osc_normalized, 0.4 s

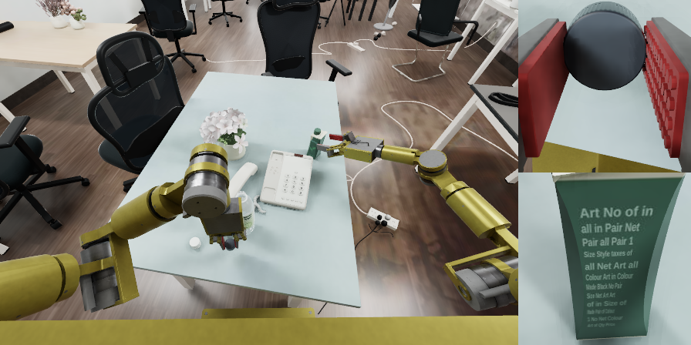R 715 -260 100, 66 65 -38, 70 -71 0, 75. L 325 82 63, 0 0 -100, 11 -99 0, 30. Base. Head 0 50. Camera 63 2 685, 65 -1 -76, -1 -100 0

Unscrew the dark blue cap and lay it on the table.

[0.085, 0.081, -0.055, 0.009, -0.012, 0.061, -0.78, 0.002, -0.001, -0.131, 0.002, -0.001, 0.003, 0.45, 0.000, 0.000, -0.001, 0.000, 0.000]
